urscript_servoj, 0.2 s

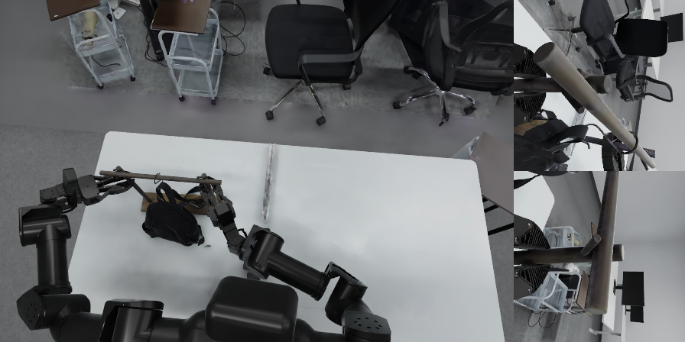R joints -26 -12 68 -98 -29 11 -38, 466 191 287, 84 51 -16, 52 -85 -1, 16. L joints -4 53 8 -65 31 -5 -78, 454 448 286, 50 -77 -39, -84 -55 0, 16. Camera 74 -2 1404, 37 2 -93, 8 -100 1
servoj([-0.4527, -0.2015, 1.1941, -1.7048, -0.5148, 0.1893, -0.6681]) # right
rq_move(217) # right
servoj([-0.0727, 0.9302, 0.1394, -1.1389, 0.5369, -0.0930, -1.3661]) # left
rq_move(217) # left

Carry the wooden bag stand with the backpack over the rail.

servoj([-0.4517, -0.2022, 1.1948, -1.7048, -0.5143, 0.1884, -0.6689]) # right
rq_move(185) # right
servoj([-0.0636, 0.9319, 0.1432, -1.1452, 0.5387, -0.0848, -1.3574]) # left
rq_move(185) # left
